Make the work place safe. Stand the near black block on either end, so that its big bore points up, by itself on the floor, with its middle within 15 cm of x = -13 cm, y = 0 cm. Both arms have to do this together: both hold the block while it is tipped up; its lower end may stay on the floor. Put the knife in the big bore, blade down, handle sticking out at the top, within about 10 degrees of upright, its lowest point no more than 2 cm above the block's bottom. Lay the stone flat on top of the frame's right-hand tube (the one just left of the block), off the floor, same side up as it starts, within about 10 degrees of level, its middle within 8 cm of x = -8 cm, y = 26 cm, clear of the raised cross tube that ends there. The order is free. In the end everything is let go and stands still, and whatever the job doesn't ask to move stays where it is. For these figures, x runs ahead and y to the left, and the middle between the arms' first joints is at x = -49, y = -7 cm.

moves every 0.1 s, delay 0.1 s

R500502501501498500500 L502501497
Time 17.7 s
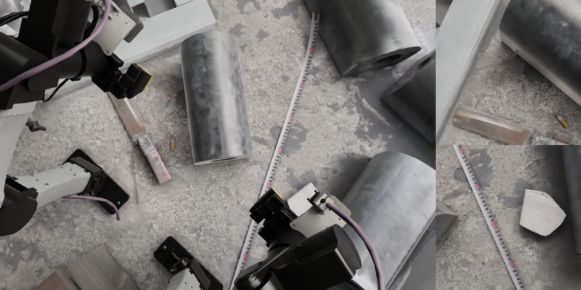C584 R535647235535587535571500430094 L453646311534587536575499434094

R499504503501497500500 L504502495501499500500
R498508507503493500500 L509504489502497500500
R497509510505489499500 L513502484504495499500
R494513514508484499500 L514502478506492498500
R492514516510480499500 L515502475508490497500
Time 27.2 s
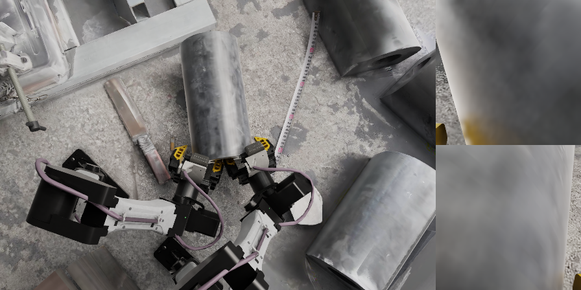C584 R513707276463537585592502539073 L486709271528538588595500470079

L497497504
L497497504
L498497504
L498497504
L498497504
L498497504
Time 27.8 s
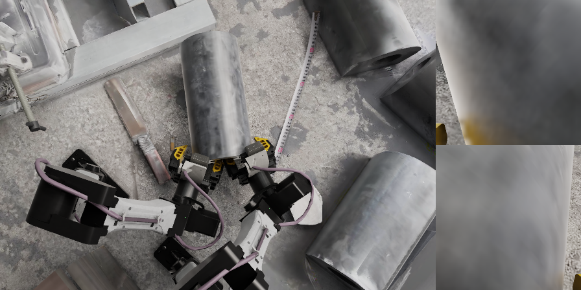C584 R514708276463538585592502539073 L486709271528538588595501470079

R499499499501500499460 L500497503501499500460
R499499499501500499460 L502497503501499500460
R501499500500500499460 L498498504503499502460
R500499499500500499460 L499497504503499503460
R500499499500500499460 L500497504503499503460
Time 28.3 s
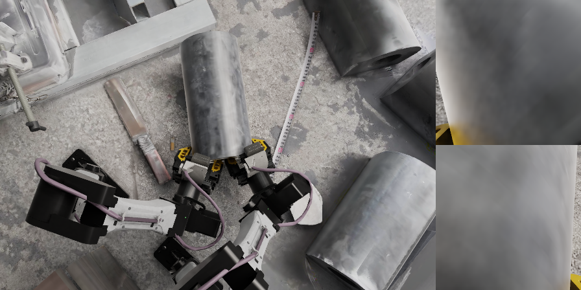C584 R513708275463537585592503539060 L487709271529539588595498470067

L500497504503499503490
R502490502503499498490 L501489506506499501490
R504482504506498497490 L502481508510499499490
R506473507508497495490 L503473510512499497490
R507464509510496494490 L503464511515499496490
R508453512512496493490 L503454514517499494490
R509443514514495492490 L503443516520498492490
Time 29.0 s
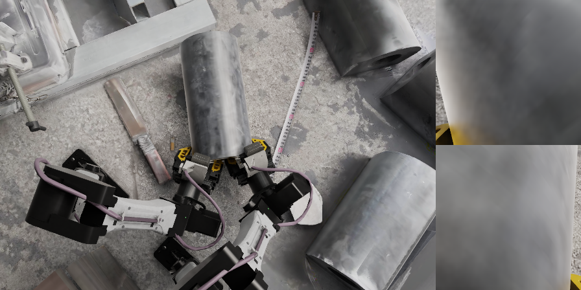C584 R513708275463538585592502539061 L487709271529540587595497470066

R508439515513495492490 L501440517519498493490
R508436516512495493490 L501438518519498493490
R506434515512496494490 L499437519518498493490
R504434515512496494490 L497437520517498494490
R501433514511497494490 L495437520517498494490
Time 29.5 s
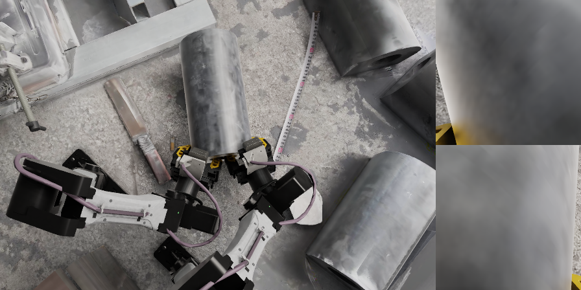C584 R513704276465546582592503538060 L487704272530547583595492470065

R498431513510498494490 L493436521516498494490
R496430513510499495490 L490435521515499494490
R494428512510500495490 L489435522514499494490
R494427512510501496490 L491433521513500493490
R494426512510501496490 L493432520511501492490
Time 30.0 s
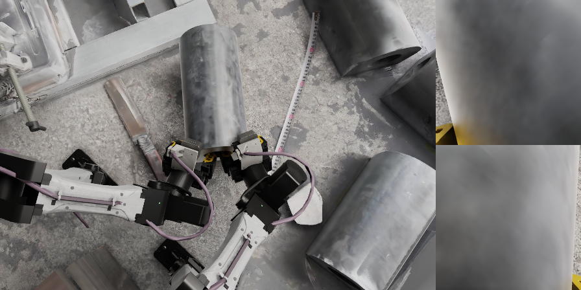C584 R509698277470555578594505533060 L483698274533555577594488468064

R496427510510501496490 L497431516510502491490
R498427508511502496490 L500431513510503490490
R500431504512502496490 L505434507510504490490
R502434500513502497490 L509435502510505490490
R504438496514500497490 L512439497512504490490
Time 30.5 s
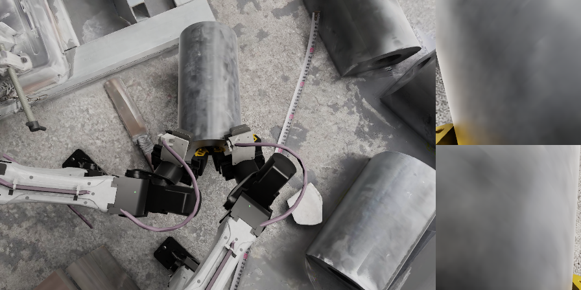C584 R506693277474562574596506528060 L479693275536561570592486465063

R500500500500500500490 L500500500500500500490
R500500500500500500490 L500500500500500500490
R501498505 L501498500
R503494506 L503494500
R503492506502502503490 L504492500502499497490
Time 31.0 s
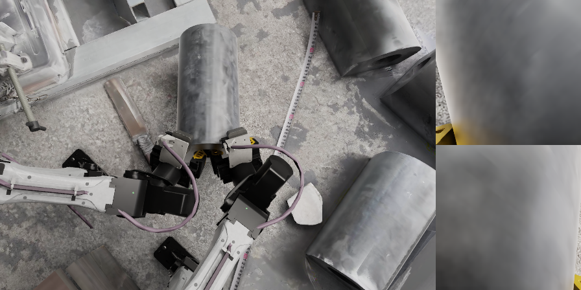C584 R505695275475564573596505529060 L478694274536564568592488462063

R503491505502502503490 L505491500502499497490
R502491505502502503490 L505491499502498497490
R502490505502502503490 L505490499503498497490
R502489504502502503490 L506489499503498496490
R502488505502502504490 L507487500503498495490
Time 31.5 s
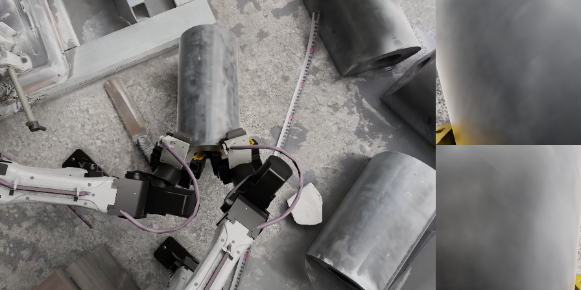C584 R505696274476565572596504529060 L478696273535565568592490462063

R502487506503502504490 L507486500503498495490
R502486506503503505490 L507486501503498495490
R502486506503503505490 L506486501503498495490
R502485507503503505490 L507485501503498495490
R502485507503503505490 L507485501503498495490
R500478507510500503490 L505475504511498492490
R498470507518498500490 L504465507519498489490
